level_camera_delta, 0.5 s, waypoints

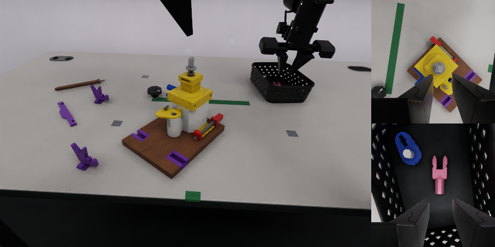R 308 229 579, 1 99 13, 99 1 -12, 28. L 2 76 386, 32 95 -1, 11 -4 -99, 23. Camera 301, 1 60 80, 100 -2 0

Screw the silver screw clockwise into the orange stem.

R500500500500500500499 L510523499498479538501
